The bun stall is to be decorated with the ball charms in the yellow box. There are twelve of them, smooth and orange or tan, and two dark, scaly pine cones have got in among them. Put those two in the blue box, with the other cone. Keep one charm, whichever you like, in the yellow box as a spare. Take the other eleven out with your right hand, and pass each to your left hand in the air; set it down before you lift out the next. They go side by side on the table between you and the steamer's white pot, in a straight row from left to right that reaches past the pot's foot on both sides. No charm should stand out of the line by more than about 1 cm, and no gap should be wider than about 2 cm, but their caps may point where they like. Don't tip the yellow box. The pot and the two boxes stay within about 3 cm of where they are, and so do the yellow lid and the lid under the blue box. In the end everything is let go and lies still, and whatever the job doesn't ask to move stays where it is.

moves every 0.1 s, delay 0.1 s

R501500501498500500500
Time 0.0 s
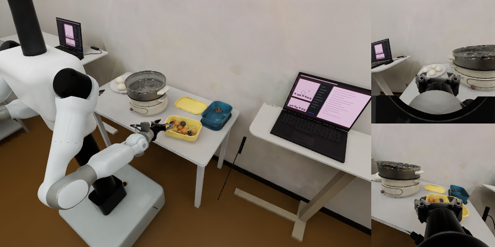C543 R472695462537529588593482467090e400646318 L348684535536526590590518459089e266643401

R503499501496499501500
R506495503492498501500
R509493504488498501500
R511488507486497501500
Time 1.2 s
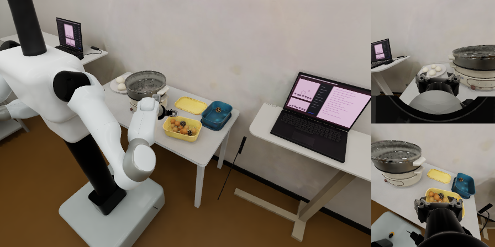C543 R475692469521575563598483488090e466624331 L348684535536526590590518459089e266643401

R539495485477503499500e562404557
R541495481479506499500e546412550
R546499474476512503490e540409554
R551502468473516506490e537399562
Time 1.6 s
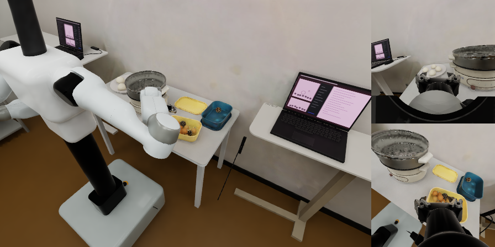C543 R472693473515581556599484496088e483608346 L348684535536526590590518459089e266643401

R556505463470521508485e533396568
R561501462472520505490e527399559
R564496462475519502494e520403549
R567491463479518498500e514408539
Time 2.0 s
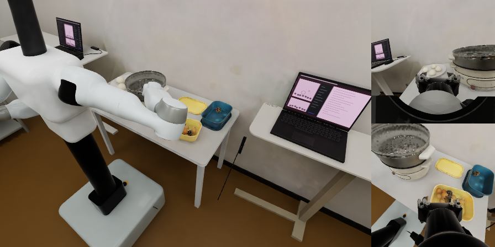C543 R470697473509589545600493494073e489598357 L348684535536526590590518459089e266643401

R567487466483516496500e508417528
R564490467482518499500e505424533
R555494473481519502493e503435539
R543495485484516503493e501447544
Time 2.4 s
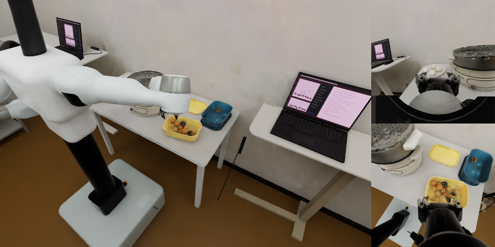C543 R481699462509597522597496477071e493582368 L348684535536526590590518459089e266643401

R525494501492507500495
R508501501494504502491
R504505497493505505492
R506505498493505505495e494473537
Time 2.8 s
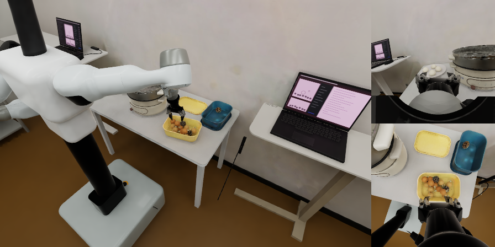C543 R487699461505599510595498468061e492570381 L348684535536526590590518459089e266643401

R507502499495503501500
R508502500495503501500
R503505498494505504500
R506503499496503502500e489478533
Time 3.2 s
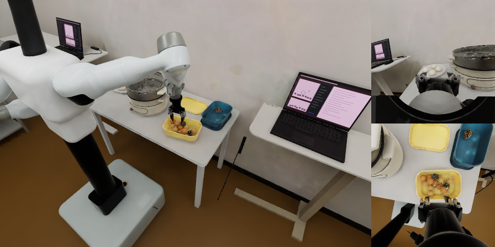C543 R488701460500600502592501462060e490563391 L348684535536526590590518459089e266643401

R505500500e492484520
R505498500
R502499500
hold
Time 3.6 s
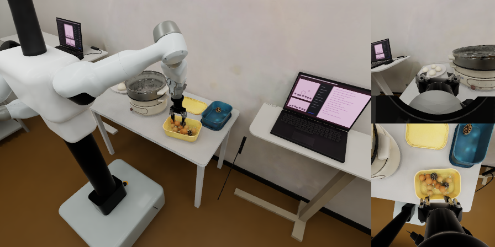C543 R489701460500600501593500462060e488559397 L348684535536526590590518459089e266643401

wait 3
R504500501
R507501502
R512503502499500500493e493491517
R513504501499500500493e491489522
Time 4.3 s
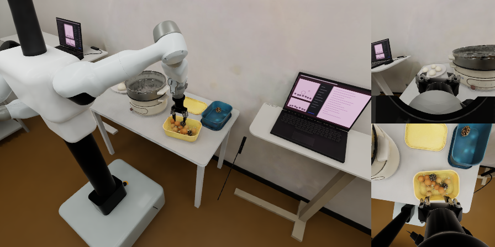C543 R491701461499600502592502461058e488558398 L348684535536526590590518459089e266643401

R517502501499499498495
R512501502
R507502501e492491518
R505503499e489488523
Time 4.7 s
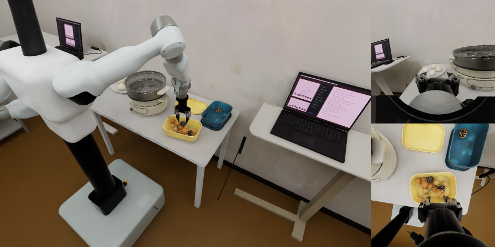C543 R495702462499600502592501462054e486556404 L348684535536526590590518459089e266643401

R510501499
R510501501
R508502501e491494518
R504503499e487491523
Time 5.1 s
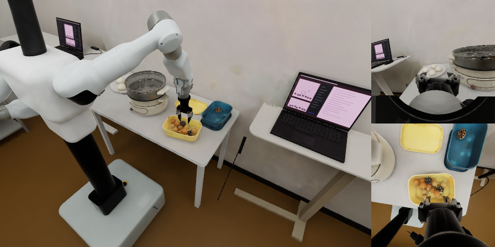C543 R498703463500600502592501462054e483553409 L348684535536526590590518459089e266643401

R504500498
R502499499
hold
hold
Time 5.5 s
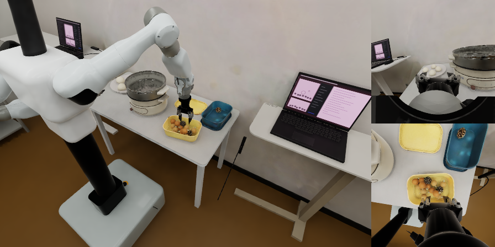C543 R499703462501600501593500462054e481553414 L348684535536526590590518459089e265643402

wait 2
R499513501500500500506 L503500498500501500500
R499526502500500500506 L506501496500502500500
R498533499499500501505 L513502492499505500500e485495514
R498531497e497518524 L517504489499507500500e481493518
R499525498e494513524 L522505484498509500500
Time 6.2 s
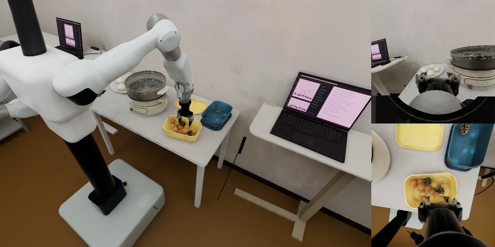C543 R499713464500600502592501462059e481558419 L353683533541526587587518454089e263642405

R500520496 L524507481497509500500
R500514497 L526507480498510500500
R499510497 L527506481498510499500
R500505499e496502509 L526506482498510499500
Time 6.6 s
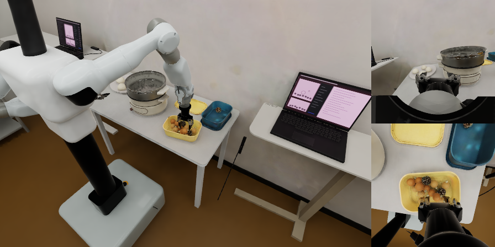C543 R499718463500600501593500462059e480561424 L363686526552529580580516442089e259641409

R500503499e495500509 L527505483499510499500
R501502498499500499496 L528503484499510500500
R500502499 L528503484499510500500
R499503499500500500493 L528502484499510499500
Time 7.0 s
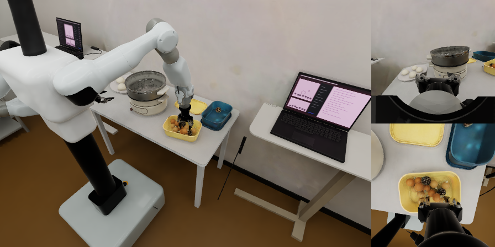C543 R499719463501600501592500462057e479561426 L374688518563530571571514431089e258642413

R499503498500500500495 L528503484499510499500
R500502498500500500469 L528504484499510499500
R500502498500500500471 L528504484499510499500
R499502498500500500480 L527504484499510500500
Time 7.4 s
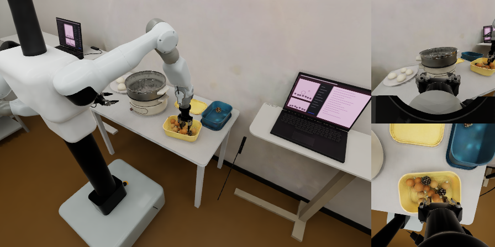C543 R499719463501600501593500462040e479561426 L385690511573531561561511421089e258645419

R499502498499500501485 L527504485499510500500
R499496498499500501485 L528503485499510499500
R501489500500500500485 L528504484499510499500
R499477501 L527504484498510500500
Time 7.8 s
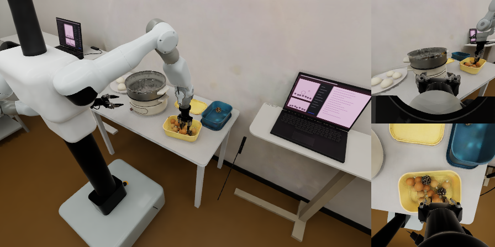C543 R499718462500600500593500462040e479559425 L396692504581531549549509413089e259649425

R498469502 L527504484499510500500
R492468505501498499490 L528502485499510499500
R486472507501497499490 L527504484499510499500
R476482509500495500490 L527504485499510499496
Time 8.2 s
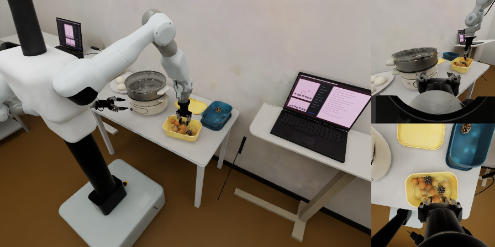C543 R496707463501600501593500464040e476552423 L406693497588532536536507407089e263654431

R471490511500493500490 L527504484499510500500
R466495512500492500490 L527504485499510500500
R466496512500492500490e485491515 L528503485499510499500
R466496512500492501490e485492515 L527504485499510499500
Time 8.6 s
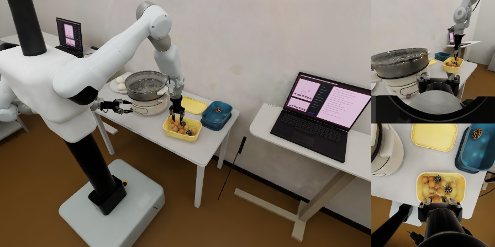C543 R484705467501600501596500473040e472547426 L417695490592532522522504403086e268659438

R466496511500492500490 L527504484499510500500
R466497512500493500490 L527504485498510500500
R465497511500492500490 L528503485499510499500
R466497512500492500490 L528504486499509499500
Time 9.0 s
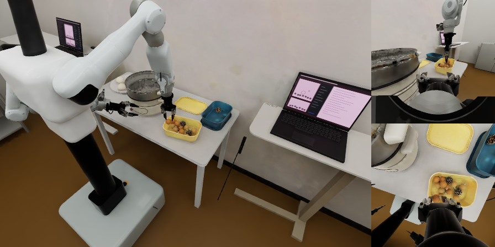C543 R471704471501600501599500483040e467545430 L428697483594532508508502400086e275664444

R466497511500492500490e497501504 L528504485499509499500
R466497511500493500490e501503502 L528505488499508500500
R466498509500494502490 L526506492500505500500
R477500505500496501490 L518504496
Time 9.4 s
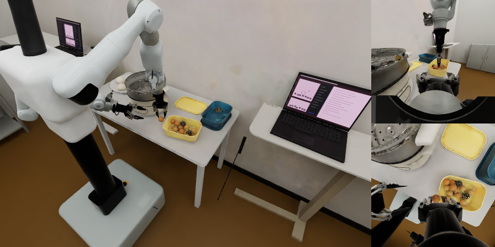C543 R458703475500600501600500492040e465545433 L438699477595531498498500400086e283668449

R482500503 L515504498500502500500
R481500501499498500490e505506500 L515504500
R481500502e508507497 L515503501
R483501502 L512503499
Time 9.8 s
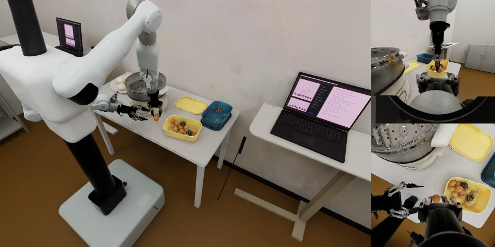C543 R452703476501600501600499495040e465546434 L444701476595531496496500400086e289670451

R490501500 L508501501
R492501500 L506501502
R492501500e505505498 L507502502
R490501500e507506497 L508501501
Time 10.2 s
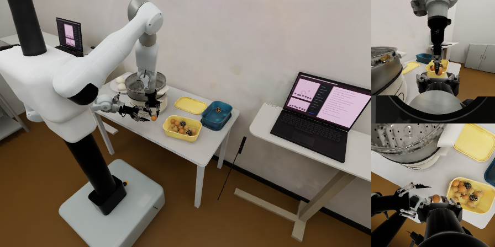C543 R449703476501600501600499495040e466548434 L446702476595532496496500400086e292671451

R489501500 L508501501
R490500500 L508501502e505501510
R493500500 L506500502e503500511
R496500500e504503497 L503500502
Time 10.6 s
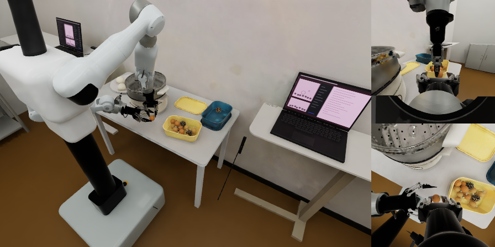C543 R446703476501600500600499495040e467549434 L449703476595531496496500400086e294672452

R498501499e505503497 L501500502
R498501499 L501499502
L501498502
L501498502
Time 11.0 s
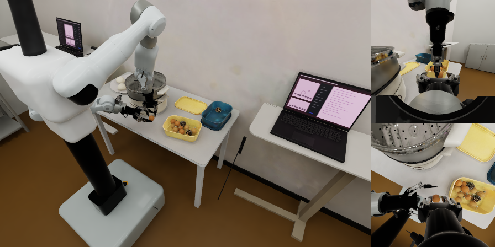C543 R446703476501600500600499495040e468550433 L449703476595532496496500400086e294672453

L501499501
hold
hold
hold
L500502496500500500486
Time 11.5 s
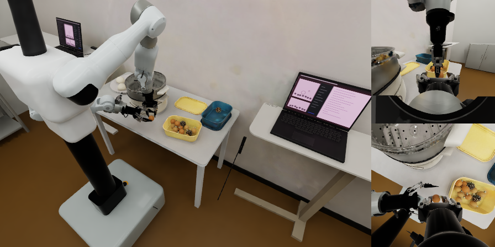C543 R445703476501600500600500495040e468550433 L449703476595531496496500400086e294672453

L499504492500500500486
L498504492500500500478
L497505493499500501485
L497505494499500501460
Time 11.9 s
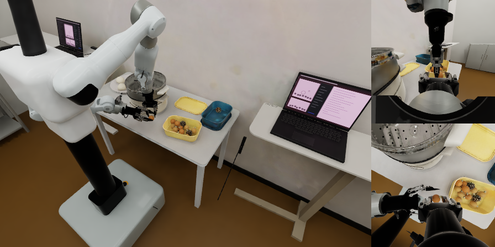C543 R445703476500600500600500495040e468550433 L449703475595531496496501400062e294672453

Re504502497 L498504495499500501462
Re504502497 L498503495499501500473
R499501497 L497504498500500501488
R499500498 L497504499500500501488
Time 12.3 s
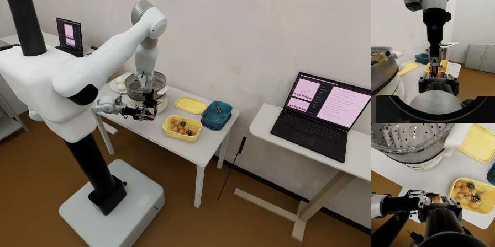C543 R446703477501600501600499495040e469550433 L449703474595531496495500400036e294672453

L498503499500500501488
R500500500500499500514 L498503500
R500499500500499500509 L498503500
R500496500500500500506 L499503500
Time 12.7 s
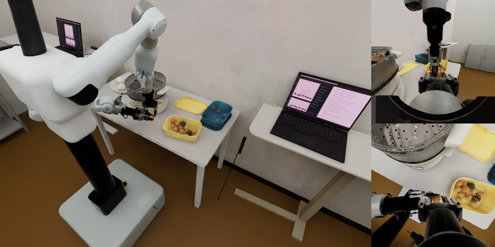C543 R445703476500600500600500496048e469550432 L449704474595532496495501400035e293672453

R500493501 L500502499
R505489502501501500500 L501503499e498499506
R510487501501502500500 L501504498e499499506
R519491499501506500500 L502505499
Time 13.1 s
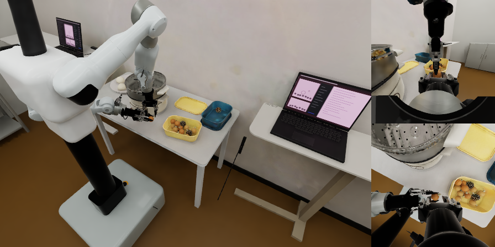C543 R447700476500600500600500494048e470549430 L448706473594533496495500400035e293671453

R526496497501508500500 L504504501
R533500496501510499500 L504507501500502499490
R536503496501511499500 L505508500500503499490
R537504496500512500500 L505509499501504499490
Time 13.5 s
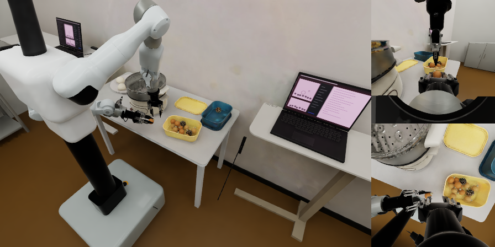C543 R457700473500600500598500481048e473548425 L448710473594532494494500400035e293671454

R537505496500512500500 L505510497501505499490
R536506495501511499505 L505511497500506499490
R535506494501511500505 L506511497500507499490
R536506494500512500505 L506511497500507499490
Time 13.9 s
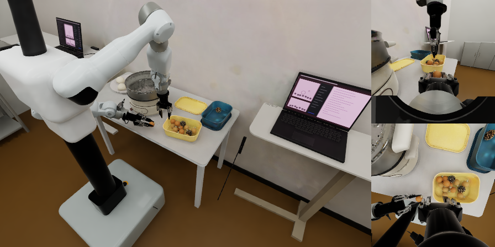C543 R471702471500600501594500466051e477551420 L449716471594532486486500401035e295672457

R537506494500512500500 L506510497501506499490
R537506494500511499500 L506511497501505500490
R536507493500512499500 L506511497501505500490e510500515
R536507493500511500500 L505510499500504499490e509499514
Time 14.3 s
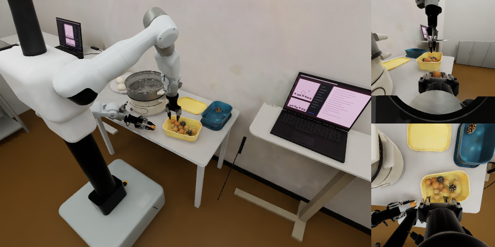C543 R484704469500600500587500450053e480554416 L450722468593532479478500402035e298672460

R534506493500510500500 L504509501500503499490
R524504496500507499500 L503505501
R519503497500506499500e507509491 L504501501
R518503497500505500500e508510489 L505500501501502499490
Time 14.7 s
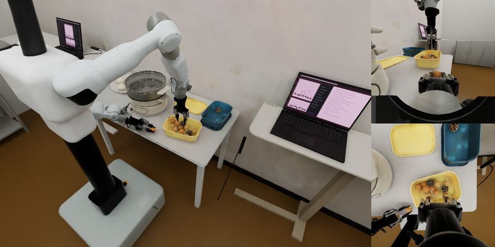C543 R494706466501600500581499441053e483557414 L450726468592532477476499403035e300672463

R517503498501506500500 L504500501
R514502499501505500500 L504499502
R510501500 L503499501
R509501499500502500500 L503500501
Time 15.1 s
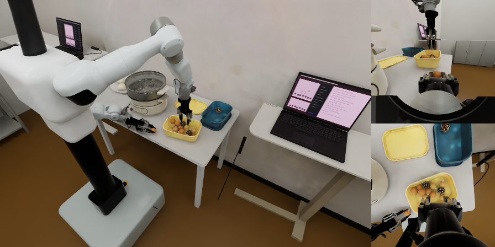C543 R499707466500600500577500436053e485559412 L450727468592531476475500403035e301672463

R509501499 L503501502
R510502499500502499500 L502503502e503498509
R510502499500503499500e505507492 L502504502e502498509
R509502498e506508491 L501505502
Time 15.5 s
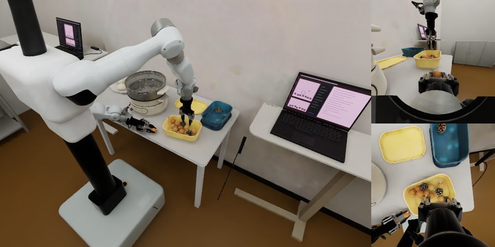C543 R502708465501600500575499434053e485560411 L451727468592530476475500403035e302672464

R506501500501502501500 L500505502
R504500500 L500505502
R503499502 L499505502
R501499502 L499505502
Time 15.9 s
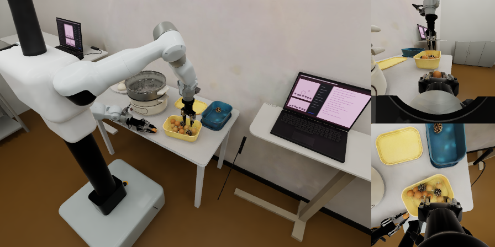C543 R504708465500600500574500433053e487562409 L451727468592530476475500403035e302672465

L499505502
L499505502
L499505502
L499505502
L499505502
L499505502
R503502500500498499500 L499505502500500501514
R505503499500497499500 L499505502500500501509
R505510499500497500500 L500504502500500501520
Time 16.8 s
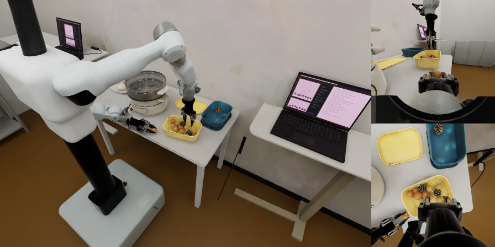C543 R505708465501600501575500434053e487563409 L450729468592531476475500403044e302672465

R505516498500497500500 L502498501501500500514
R502519497 L502494502501500500510
R500519498 L501490502
R499522500 L498483503
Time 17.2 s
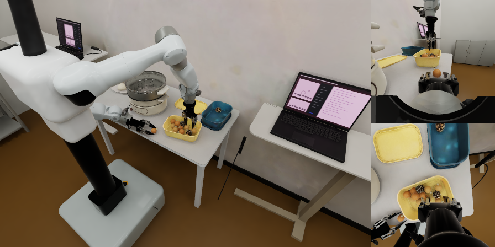C543 R506715465501600501577500436053e488567411 L450728468592532476475500403057e301671465

R499526499 L497478503
R499524498 L495473502
R499520498 L493472499
R500513500e502513501 L493475497
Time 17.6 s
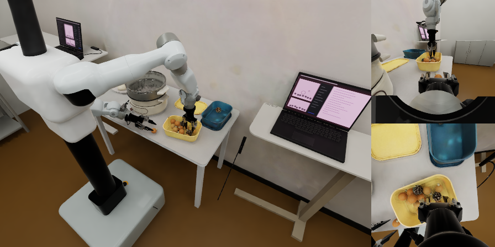C543 R506723465501600501577500436053e488573414 L449718470592532477475501403057e298670467

R500508499e502509498 L495478497
R500504499 L496488497
R500503498 L497496497
R500502499 L498501497
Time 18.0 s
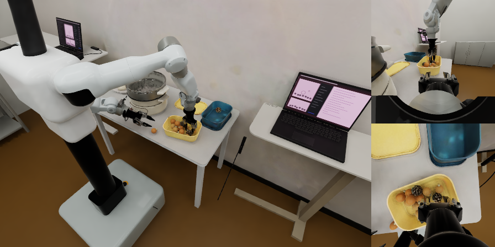C543 R506725465501600501577500436053e488575414 L448712470592531477475502403057e295669467

L498502497
L498501497
R500501500 L499501498
R500502500500500500473
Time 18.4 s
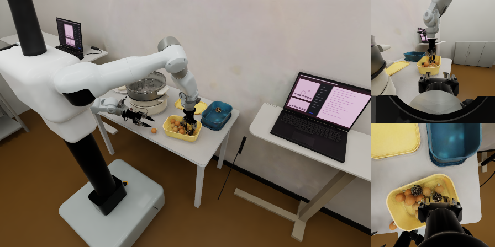C543 R506726464501600501577500436053e488575414 L447712469592532476475501403057e294669467

R500502500500500500473
R500501500500500500481
R500500500500500500490
R500494500500500500490
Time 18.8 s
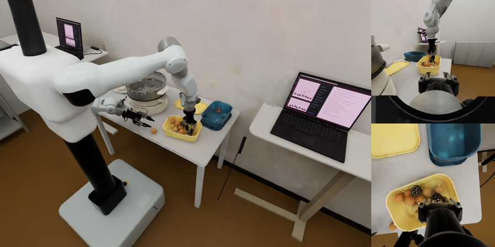C543 R506726464501600501577500436038e488575414 L447712469592532476475501403057e294669467

R500488500500500500490
R500474500
R501465500
R502470502
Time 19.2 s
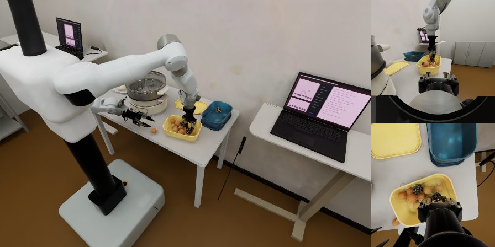C543 R506718464501600500577499437038e488571411 L447712469592532476475501403057e294669467

R505470503
R506467502501499499490
R507473504
R513482508502499498490
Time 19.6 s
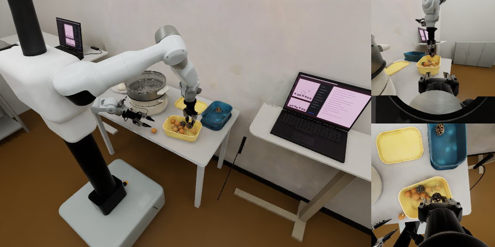C543 R508707466502600502578500437038e488564408 L447713469592532476475501403057e294669467

R521487510502499497490
R530491516503499495490
R532495519504498494490
R531499519504497495490
